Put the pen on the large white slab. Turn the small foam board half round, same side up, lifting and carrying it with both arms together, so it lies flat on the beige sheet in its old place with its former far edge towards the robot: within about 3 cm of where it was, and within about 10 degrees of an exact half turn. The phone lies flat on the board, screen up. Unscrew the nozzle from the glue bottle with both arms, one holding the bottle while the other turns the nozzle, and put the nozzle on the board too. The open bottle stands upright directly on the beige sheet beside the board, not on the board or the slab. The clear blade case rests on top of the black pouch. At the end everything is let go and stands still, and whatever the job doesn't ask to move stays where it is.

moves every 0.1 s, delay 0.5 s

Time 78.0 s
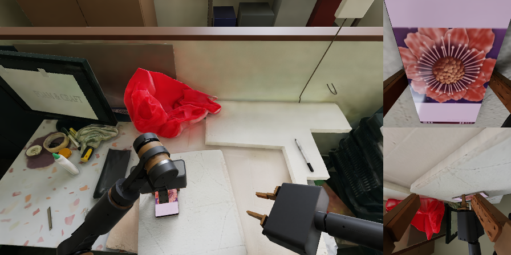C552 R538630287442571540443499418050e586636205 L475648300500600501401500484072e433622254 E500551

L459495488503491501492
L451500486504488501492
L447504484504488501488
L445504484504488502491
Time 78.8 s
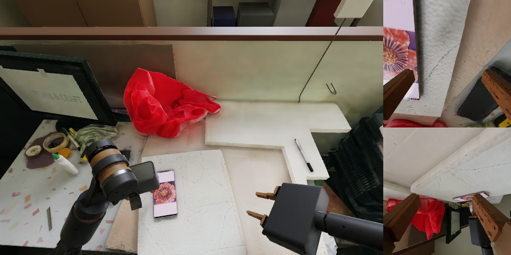C552 R538631287442571540443499418050e586636205 L453641294497600507405500468062e424628249 E500551

L461509488
L469509490
L479506493
L487504496
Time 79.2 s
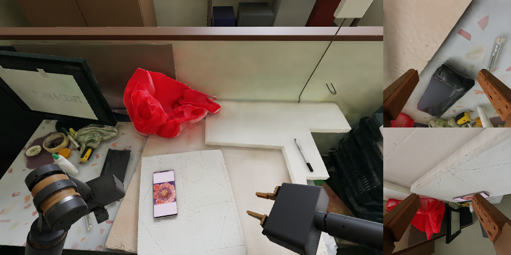C552 R538631287442571540443499418050e586636205 L430643287494599512412500453055e410634240 E500551

L494502498
hold
hold
hold
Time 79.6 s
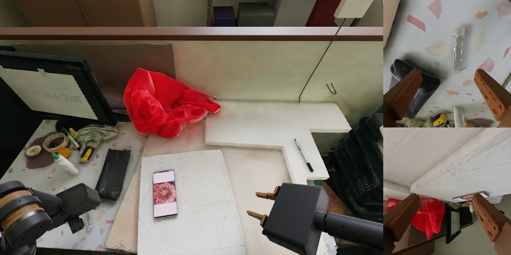C552 R538631287442571540443499418050e586636205 L414647283492599513413500450050e397637233 E500551

L500503500500499500488
L500505500500499500488
L499510499499500500489
L498514499499500500492
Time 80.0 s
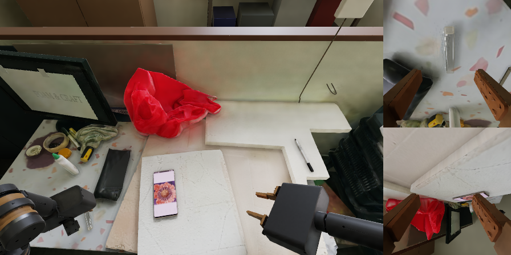C552 R538631287442571540443499418050e586636205 L412647282492599513413500450050e394637231 E500551

L498516499
L498517499
L499516498
L500515498
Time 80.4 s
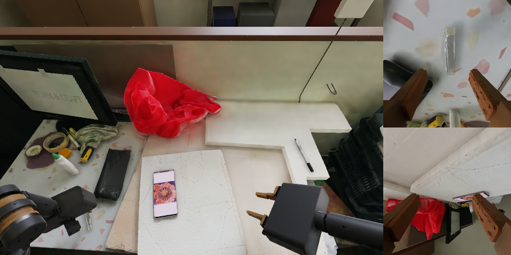C552 R538631287442571540443499418050e586636205 L412649282493599513414500450038e394637229 E500551

L499511499
L499507499
L500504499500500500476
L500502499500500500476
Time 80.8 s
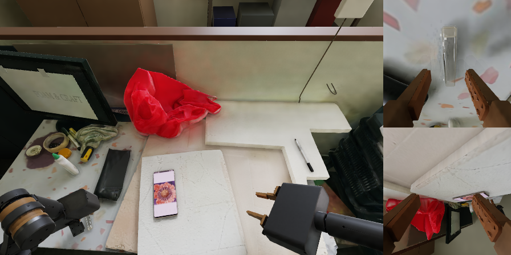C552 R538630287442571540443499418050e586636205 L412655282493599513414500450032e391638224 E500551

L500500500500500500485
L500500500500500500495
hold
hold
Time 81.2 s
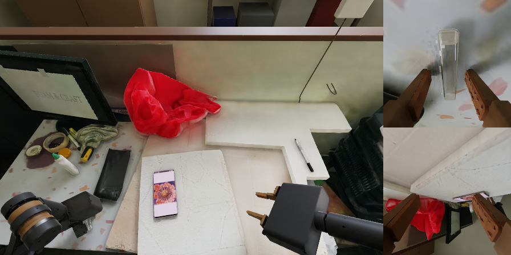C552 R538630287442571540443499418050e586636205 L411659282493599513414500450027e389638221 E500551

L500500500500500500504
hold
hold
hold
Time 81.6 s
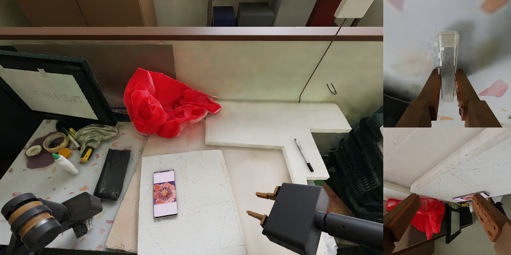C552 R538630287442571540443499418050e586636205 L411660282493599513414500450012e389638221 E500551

L500497500
L500494500
L501486505500504500500
L502479510500508500500
L505478523501513500500
L507479532501517500500
L507485540501517500500
L509492546501516500500
L509497548500515500500
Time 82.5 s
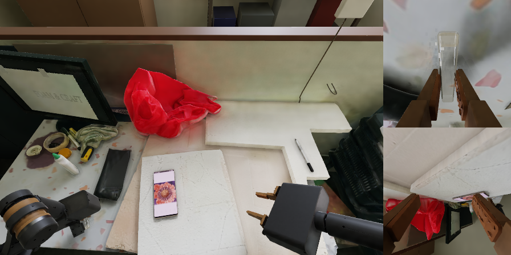C552 R538631287442571540443499418050e586636205 L411656283492599513412499453012e389637225 E500551

L508499548500514500500e486480537
L505502538501511500500e486483528
L502506529501508501500
L502509515500504501500
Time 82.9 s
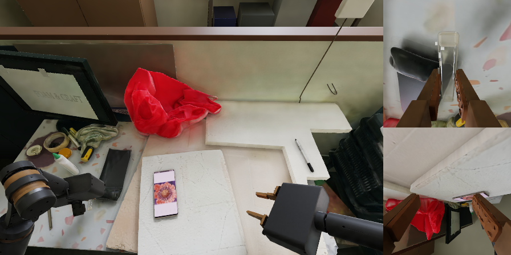C552 R538630287442571540443499418050e586636205 L415649297497599514403500478012e389633241 E500551

L501509505
L500507502
L500504500
L500502500499500500516
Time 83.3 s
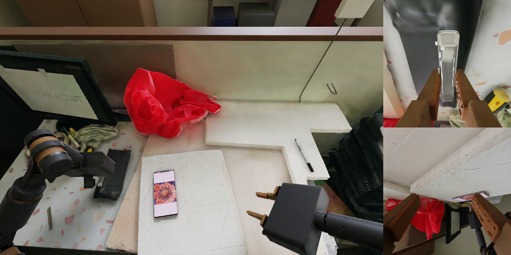C552 R538630287442571540443499418050e586636205 L418649315500599515400500497012e384627254 E500551

L500501500500500500516
L500500500500500500509
hold
hold
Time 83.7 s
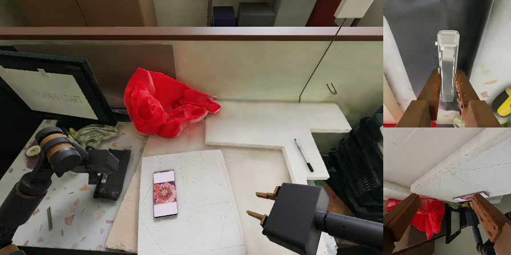C552 R538630287442571540443499418050e586636205 L419652318500599515400500499012e384626255 E500551

hold
hold
hold
hold
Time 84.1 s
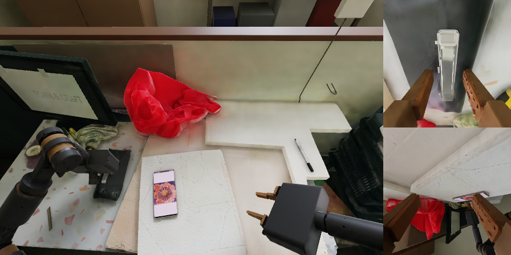C552 R538630287442571540443499418050e586636205 L419653318500599515400500499028e384626255 E500551

hold
L500499499
L500497499
L499492500
L498488499
L497481500499497499500
L495475501498495499500
L489470504498493499507
L484468505497491499507
L477468505496488499509
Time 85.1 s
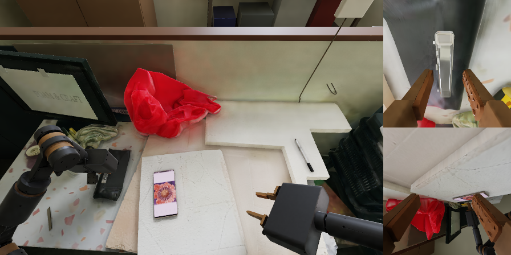C552 R538630287442571540443499418050e586636205 L418651318499599515400499500028e383625255 E500551

L471468506495485499507
L467473507495487499500
L464478507496489499500e481481515
L463486506497492499500e473485508
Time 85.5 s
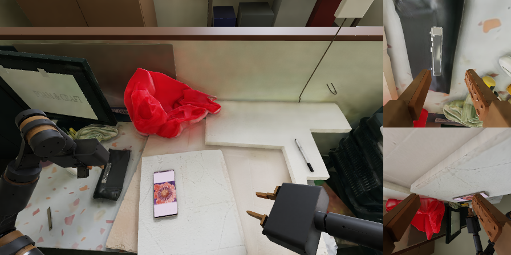C552 R538630287442571540443499418050e586636205 L414639318499599511400500490033e386621262 E500551

L462491506499495500500
L467495504
L472498503
L481499503
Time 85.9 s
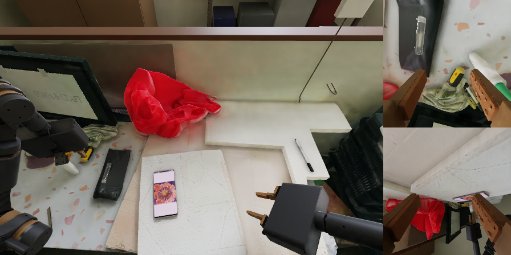C552 R538630287442571540443499418050e586636205 L401627320500600503404501471041e385614270 E500551

L488499502
L494500500e490497499
Le493498499
hold
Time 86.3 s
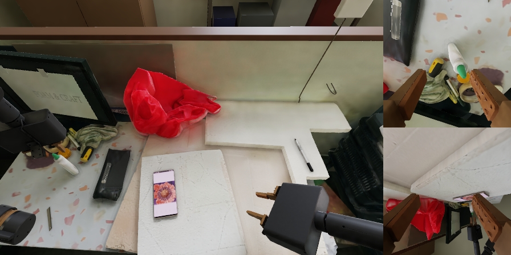C552 R538630287442571540443499418050e586636205 L386624322500600501406500465041e375609271 E500551

hold
hold
L500504501
L499508502
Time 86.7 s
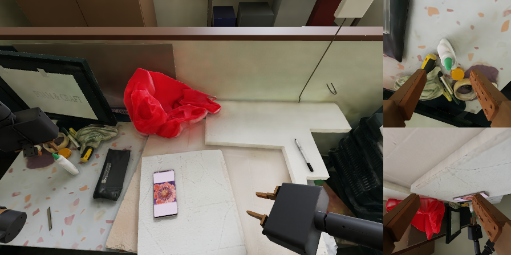C552 R538630287442571540443499418050e586636205 L382623323500600501406500465041e371608271 E500551

L499514502
L499518502
L499518500
L500517500
L500517499
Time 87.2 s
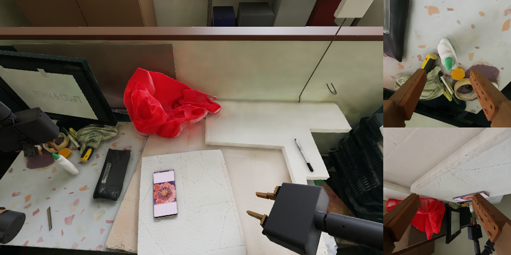C552 R538630287442571540443499418050e586636205 L382624323500600501406501465041e370608270 E500551

L500516499
L500511499
L500507499
L499504499499501500474
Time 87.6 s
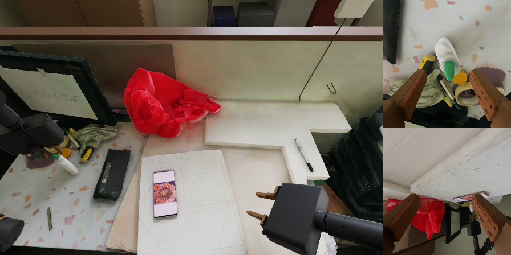C552 R538630287442571540443499418050e586636205 L381631324500600501406501465041e369611267 E500551

L499501499499501500474
L500500500500500500483
L500501500500500500493
L500501500500500500493
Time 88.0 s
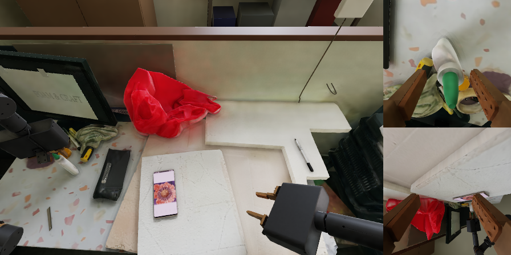C552 R538630287442571540443499418050e586636205 L382636324500600501406501465041e369613265 E500551

L500500500500500500493
hold
hold
hold
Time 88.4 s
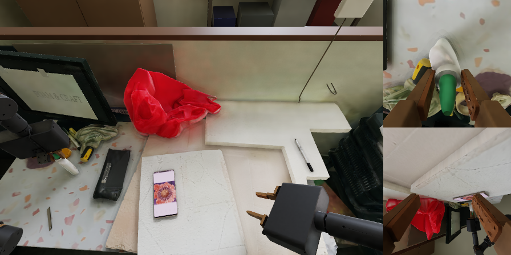C552 R538630287442571540443499418050e586636205 L381637324500600501406500465023e369613265 E500551

hold
L500498500
L500496500
L504491500
L509486500
L517480501
L524475500
L533476501
R499500500 L539479501
R492499504501500501500 L545486500
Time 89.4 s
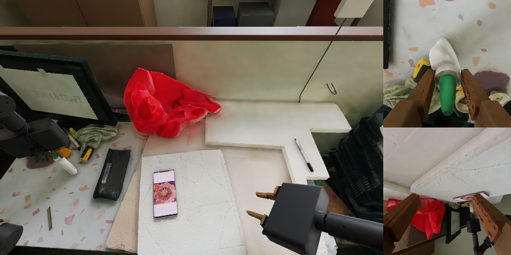C552 R538630287442571540443499418050e586636205 L382634324499600500406500465023e370612266 E500551

R486499508 L549491500
R477498513501500503500 L551496499e529496510
R469495518502500504500 L553498499e529496508
R464495520503500504500 L553499499
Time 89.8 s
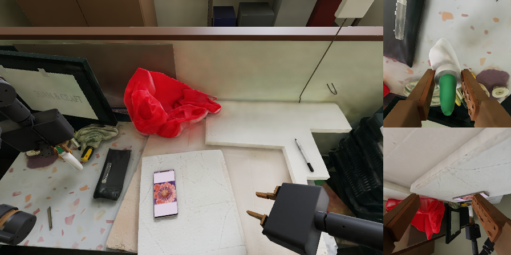C552 R538630287442571540443499418050e586636205 L394625324500600500406500465023e378609273 E500551

R461495521503500504500 L554499499
R462495520502500504500e475493509 L554499499
R462494521503500504500e474492508 L554499499
R460494521503499504500 L554499498
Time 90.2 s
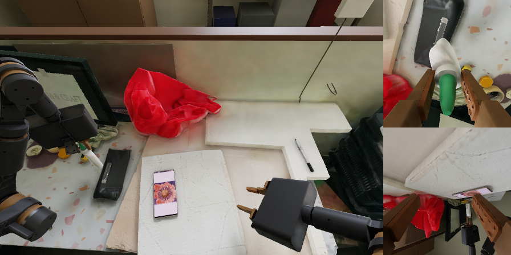C552 R531629291439568541443499418050e582635207 L414621323500600500406500465023e392608278 E500551

R461495521502499504500 L553499498
R462496521502500504500 L554500498
R464496520503500504500 L553499499
R468500518502500503500 L546499499
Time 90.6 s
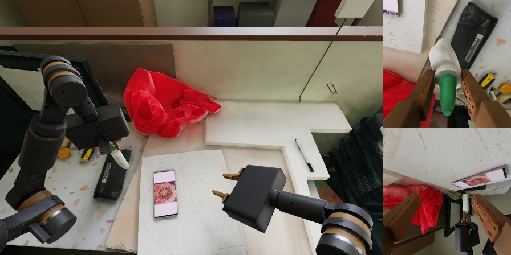C552 R514627300435562544443499418050e573633211 L438621323500600500406500465023e407606280 E500551

R472504516501500502500e484492507 L539499498
R478508514e486493505 L526499499e525494494
R481511512 L515499499e520497493
R483512511 L507500498
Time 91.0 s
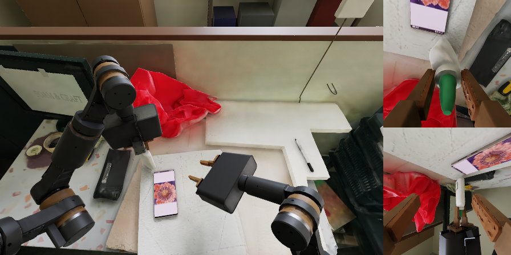C552 R497625310431556547443499418050e566630216 L461621323500600500406500465023e422602281 E500551

R483512510 L502500499
R485511510
R488510509
R492507505 Le509502494
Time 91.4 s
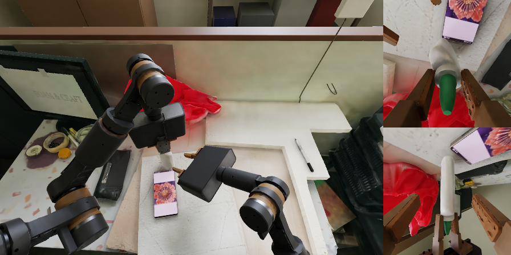C552 R486627317430553548443499418050e560628219 L475620323500600501406500466023e433597280 E500551

R494504503 Le511502493
R497502502500500500466 L502501499
R499501500500500500466
R500500500500500500476
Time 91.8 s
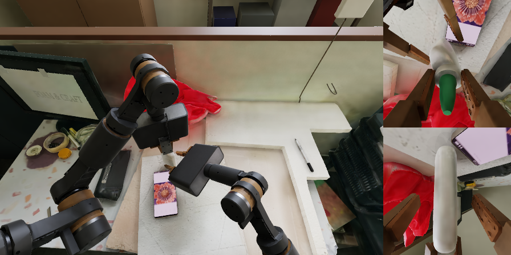C552 R479632321430553548444499417050e558627222 L477620323500600501406500466023e435597279 E500551

R500500500500500500487
R499500499500500500492
R500500500500500500493
R500500500500500500493
